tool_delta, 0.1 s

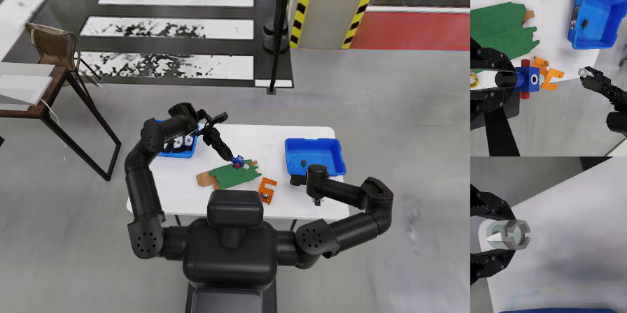R 425 1256 468, 28 96 -7, 31 -2 95, 44. L -36 1064 614, 60 66 -46, -17 -46 -87, 25. Camera 1323, -1 86 50, 100 1 0

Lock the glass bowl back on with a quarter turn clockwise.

R524509473491508500456 L506503498508502492475
